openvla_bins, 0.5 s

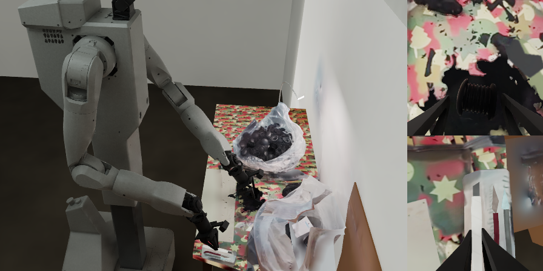R 50 461 1731, 47 85 25, -37 44 -82, 13. L 233 273 1994, 55 73 41, -15 57 -81, 67. Base. Camera 1382, 0 -83 -56

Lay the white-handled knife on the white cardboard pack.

128 128 128 128 128 128 0 132 127 125 126 128 126 194 128 128 128
